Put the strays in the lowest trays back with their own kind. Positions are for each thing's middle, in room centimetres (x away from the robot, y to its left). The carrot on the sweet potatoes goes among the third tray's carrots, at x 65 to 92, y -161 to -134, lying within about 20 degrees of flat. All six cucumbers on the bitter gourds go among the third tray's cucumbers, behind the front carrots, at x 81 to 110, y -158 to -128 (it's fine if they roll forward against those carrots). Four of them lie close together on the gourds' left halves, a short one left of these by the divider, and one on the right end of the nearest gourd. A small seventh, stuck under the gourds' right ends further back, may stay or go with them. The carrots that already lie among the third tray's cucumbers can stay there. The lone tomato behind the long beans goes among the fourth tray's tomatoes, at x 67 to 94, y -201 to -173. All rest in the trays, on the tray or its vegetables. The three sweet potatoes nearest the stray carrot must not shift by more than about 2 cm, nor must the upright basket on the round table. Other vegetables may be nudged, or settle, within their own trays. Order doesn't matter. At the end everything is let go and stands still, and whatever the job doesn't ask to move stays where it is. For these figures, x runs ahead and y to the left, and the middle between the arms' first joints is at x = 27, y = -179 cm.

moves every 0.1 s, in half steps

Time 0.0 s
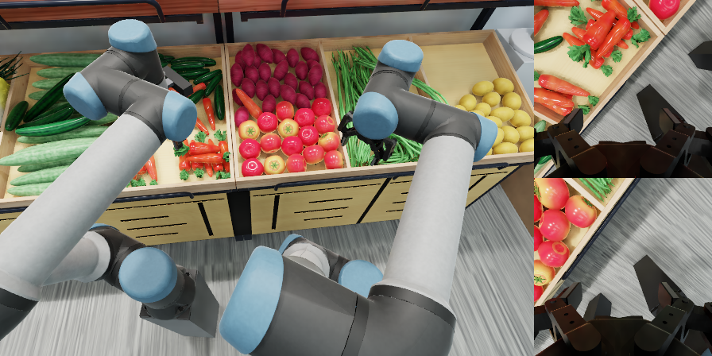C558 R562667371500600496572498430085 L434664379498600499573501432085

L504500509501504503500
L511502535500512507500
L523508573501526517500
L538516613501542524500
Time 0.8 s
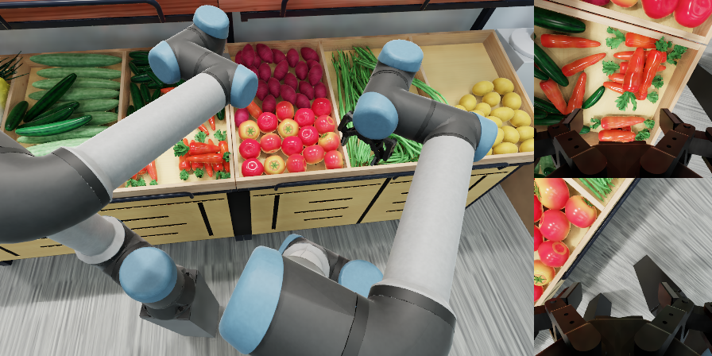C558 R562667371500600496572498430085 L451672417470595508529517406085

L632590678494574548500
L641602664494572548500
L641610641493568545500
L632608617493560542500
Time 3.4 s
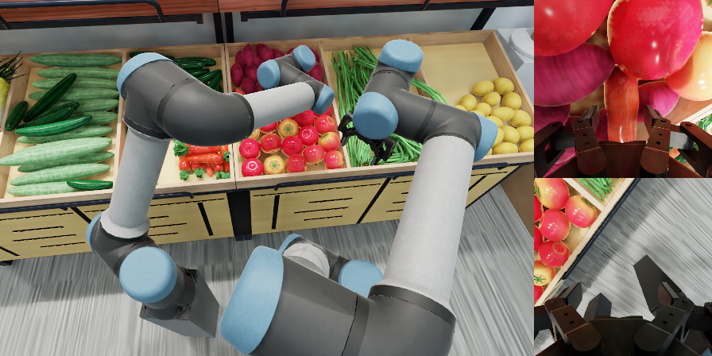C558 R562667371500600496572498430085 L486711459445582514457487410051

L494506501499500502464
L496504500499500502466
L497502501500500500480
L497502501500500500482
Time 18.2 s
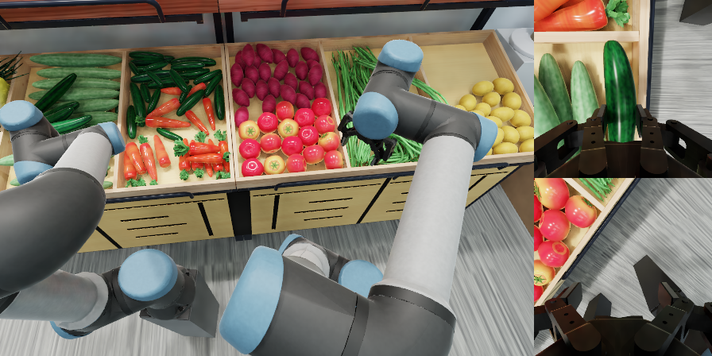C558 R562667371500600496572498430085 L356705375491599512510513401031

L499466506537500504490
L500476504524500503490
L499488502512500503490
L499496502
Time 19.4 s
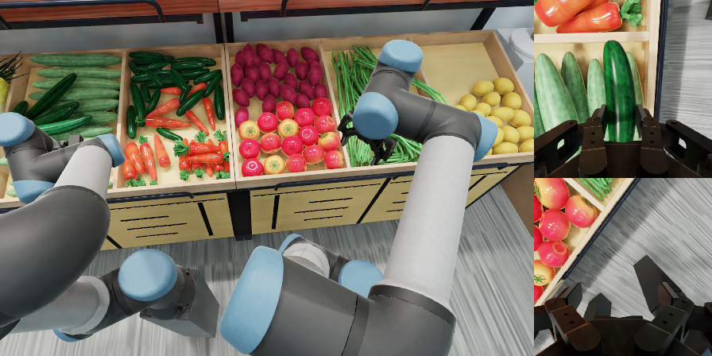C558 R562667371500600496572498430085 L356701375489596525510526404031

L521484602510514492490
L551474703517526484490
L590472788523538479490
L573484705517528484490
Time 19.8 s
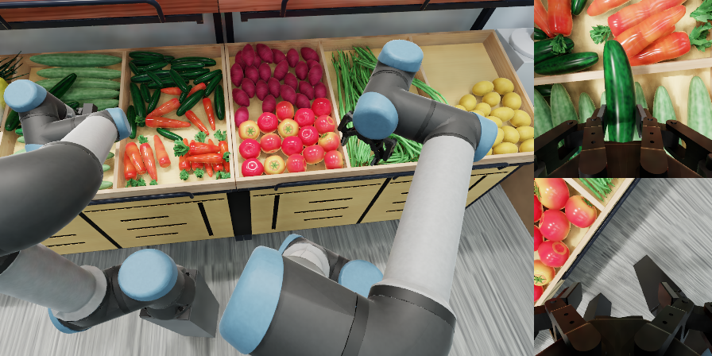C558 R562667371500600496572498430085 L366697411503593536497536407031

L602492720516532482490
L637500735518536478490
L623502712516532482490
L628514673513530482490
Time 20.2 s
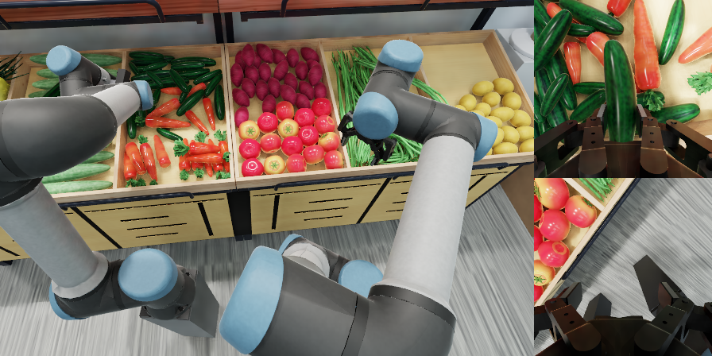C558 R562667371500600496572498430085 L385697446520588543485546412031

L623516644509526485490
L629518645509526485490
L564512563504512493490
L517506518
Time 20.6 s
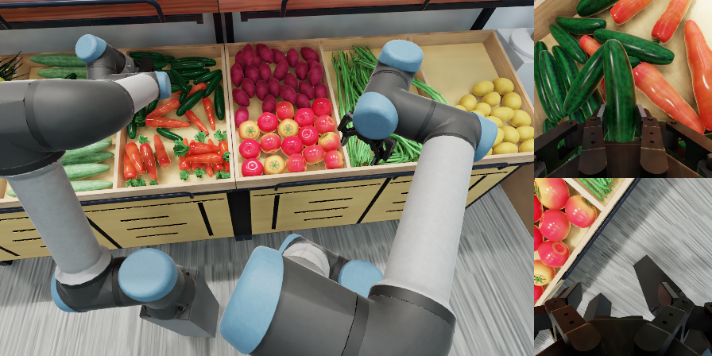C558 R562667371500600496572498430085 L402699466532584544477552417031

L503504502
L502504501
L502504501
L502504501
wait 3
L500512500
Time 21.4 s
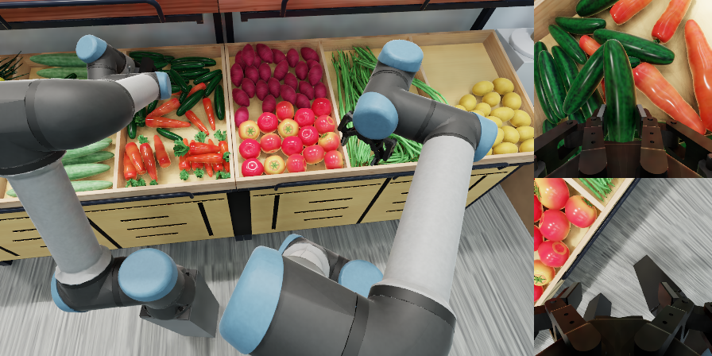C558 R562667371500600496572498430085 L403699466532584544477552417031

L500524500
L500532500
L500526500
L501518498
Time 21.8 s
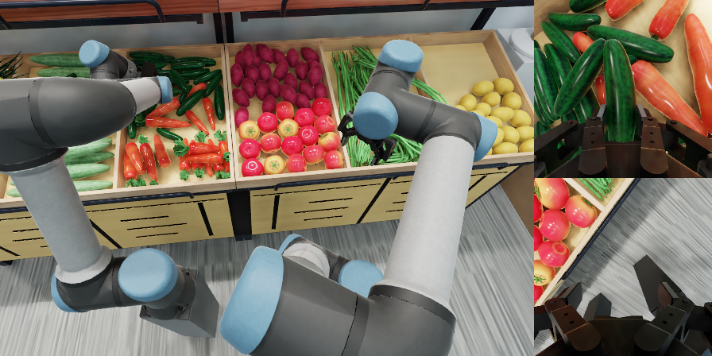C558 R562667371500600496572498430085 L403703467532584544477552417031

L501512498
L501508498498500499514
L501506498498500499514
L499502497500500500514
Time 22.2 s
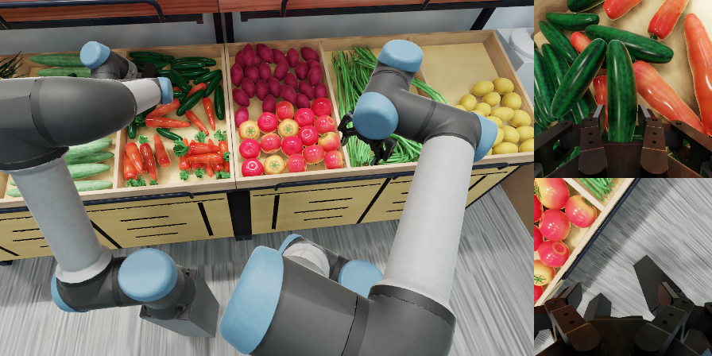C558 R562667371500600496572498430085 L403704467533584543477551417038

L499502497500500500507
hold
hold
hold
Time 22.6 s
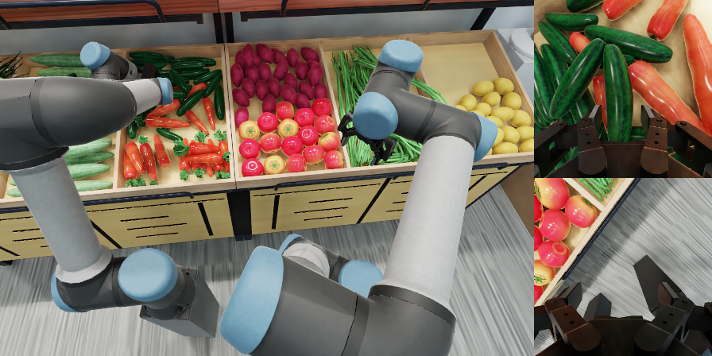C558 R562667371500600496572498430085 L403705466533584543477551417045

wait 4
L497488498500500500507
L494476494500500500507
L494466491500500500506
L494466491
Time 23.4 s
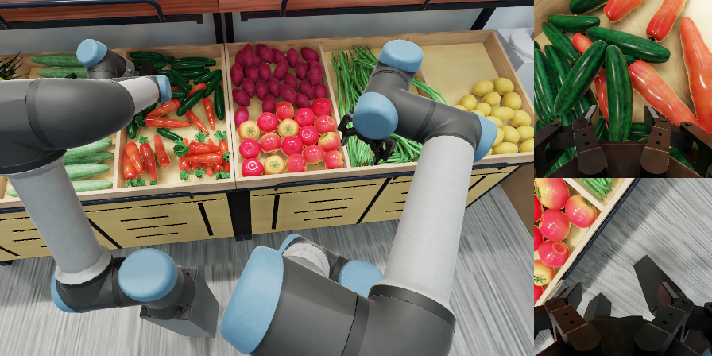C558 R562667371500600496572498430085 L402702465533584543477551417051

L493464493
L493464493
L494460494
L496468495
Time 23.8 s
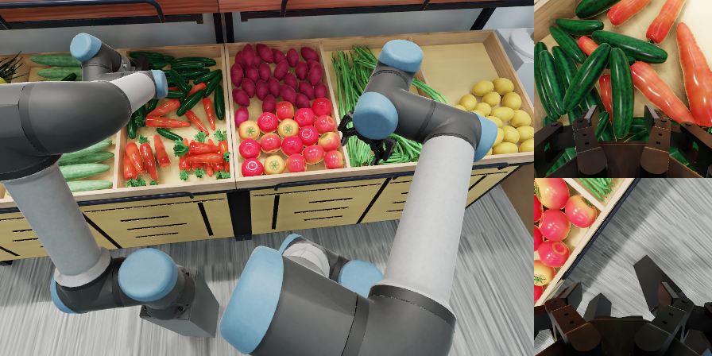C558 R562667371500600496572498430085 L401696464533584543478551417051

L498480499
L499490502
L501494503
L499494502
L500496500
L500496500
L502496501
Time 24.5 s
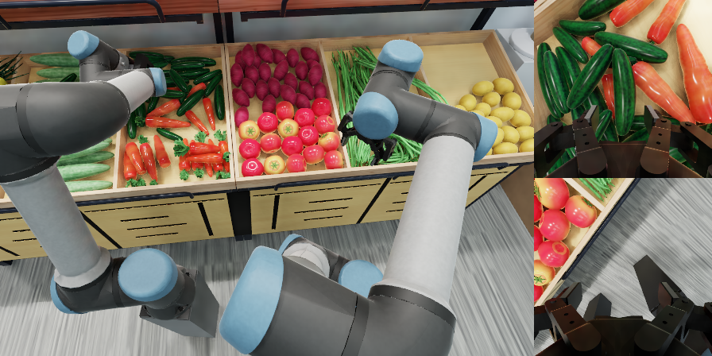C558 R562667371500600496572498430085 L400695464533584543478551417051

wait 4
L494500501500498500500
L479500504499490502500
L455502505497478501500
L428506507494466501500
L401508507492454502500
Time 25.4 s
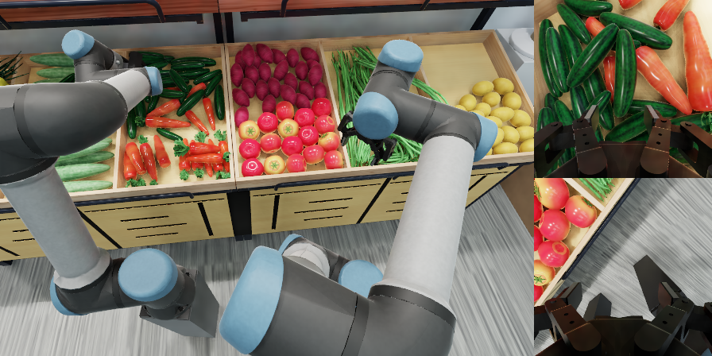C558 R562667371500600496572498430085 L392694464526585546489549414051

L381508506492444502500
L362508502492436502500
L346506494493430500500
L333504489494424501500
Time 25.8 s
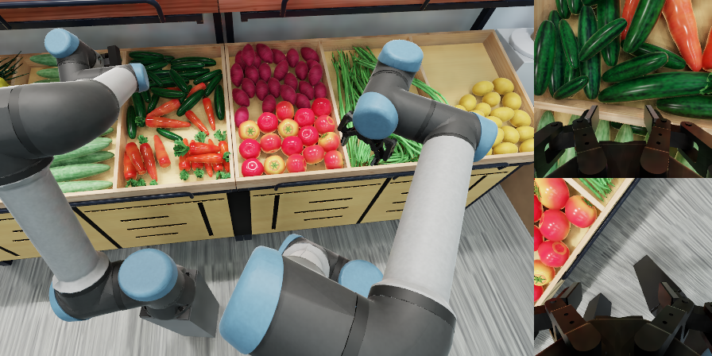C558 R562667371500600496572498430085 L367694464506587548524546414051

L325502479497418501500
L320500471500414500500
L319496462504414500500
L320494453506414501500
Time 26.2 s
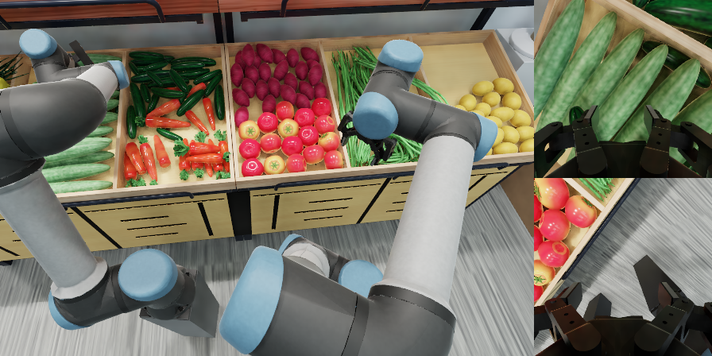C558 R562667371500600496572498430085 L336693459481587546564546439051

L325490444511416502500
L333488439512420503500
L345486435514424504500
L359486435514430504500
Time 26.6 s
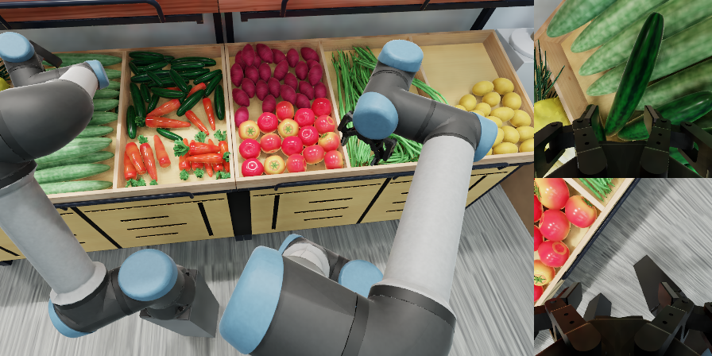C558 R562667371500600496572498430085 L310690450461583539582551475051

L376486435514436504500
L394490439514446504500
L415492448511456505500
L437496461510468504500
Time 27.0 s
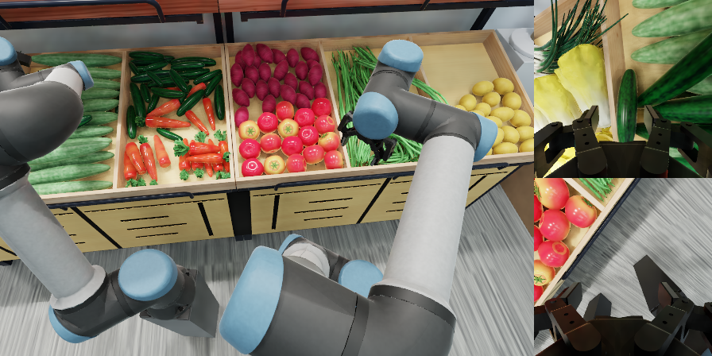C558 R562667371500600496572498430085 L289686438445579529584554512051

L461498476505480503500
L481504488502492501500
L493506496
L497508498
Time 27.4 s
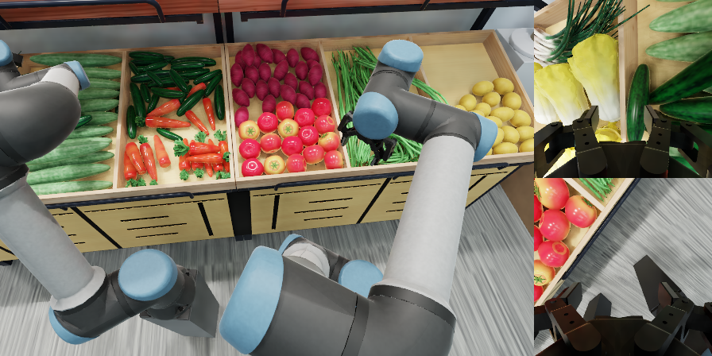C558 R562667371500600496572498430085 L286685436443578527582554517051

L497508498
L497508498
L498506499
hold
hold
